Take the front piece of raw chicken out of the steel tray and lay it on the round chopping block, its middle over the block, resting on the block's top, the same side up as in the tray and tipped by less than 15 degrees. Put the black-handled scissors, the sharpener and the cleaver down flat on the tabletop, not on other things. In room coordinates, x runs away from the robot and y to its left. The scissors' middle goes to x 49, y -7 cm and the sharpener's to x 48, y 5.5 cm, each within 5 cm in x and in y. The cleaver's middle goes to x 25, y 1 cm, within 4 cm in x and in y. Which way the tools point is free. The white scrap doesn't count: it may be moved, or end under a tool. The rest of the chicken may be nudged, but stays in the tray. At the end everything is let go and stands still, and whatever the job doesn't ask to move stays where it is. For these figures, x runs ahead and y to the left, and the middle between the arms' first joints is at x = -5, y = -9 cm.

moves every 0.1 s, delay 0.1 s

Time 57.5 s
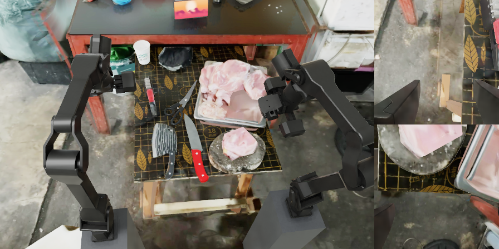C554 R571690394491597524477475594085 L438687419491587549598501517043

hold
hold
hold
hold
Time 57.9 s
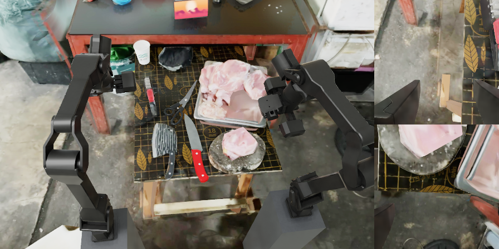C554 R571690394491597524477475594085 L438687419491587549598501517043

hold
hold
hold
hold
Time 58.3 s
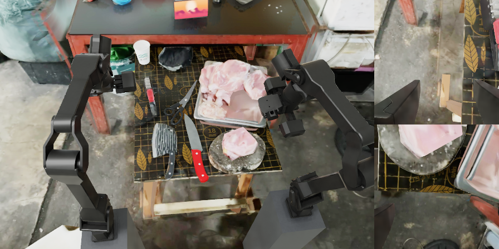C554 R571690394491597524477475594085 L438687419491587549598501517043

done
